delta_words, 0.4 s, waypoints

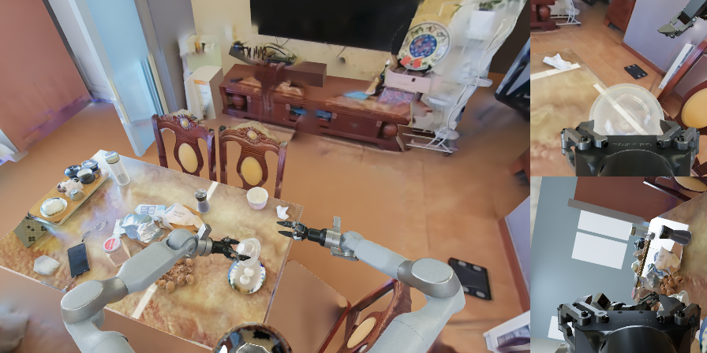R 60 964 628, -96 4 28, 10 97 21, 100. L -71 1112 605, 79 57 22, 45 -29 -85, 97. Camera 1263, 1 73 68, 100 -1 0

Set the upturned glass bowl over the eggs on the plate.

R right 0 open 1 L down 18 near 23 tipaway 3 cw 15 tipleft 20 close 22
